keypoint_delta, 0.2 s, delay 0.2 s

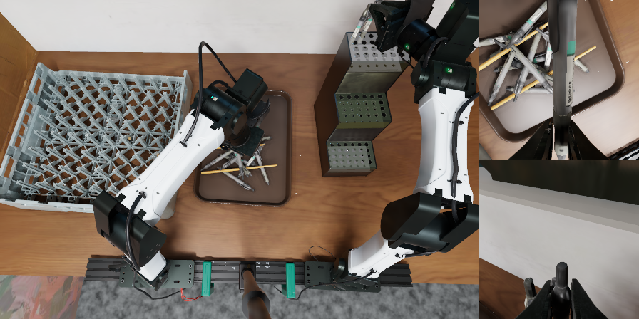R 285 486 512, -45 20 87, 89 1 46, 11. L 9 681 281, 21 97 12, 86 -13 -50, 10. Camera 906, -1 94 34, 100 1 0

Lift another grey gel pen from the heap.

R499498495512497507492496496 L498470486504497515525493513
